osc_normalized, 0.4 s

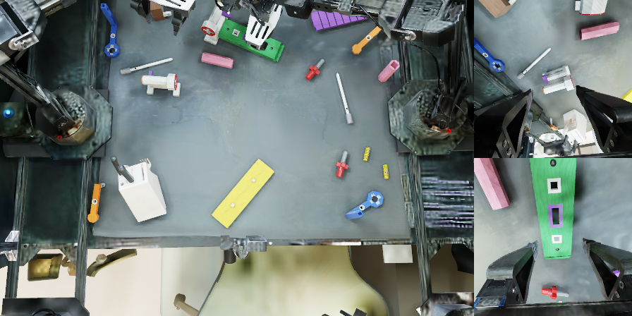R 223 -37 55, 4 7 -100, 91 -43 1, 63. L 190 206 179, -16 8 -98, -42 -91 -1, 62. Camera -291 28 1039, 18 1 -98, -1 -100 -1

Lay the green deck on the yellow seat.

[0.083, 0.053, -0.034, -0.044, 0.016, 0.003, -1.00, 0.001, -0.001, 0.002, 0.000, 0.000, 0.000, -0.98]
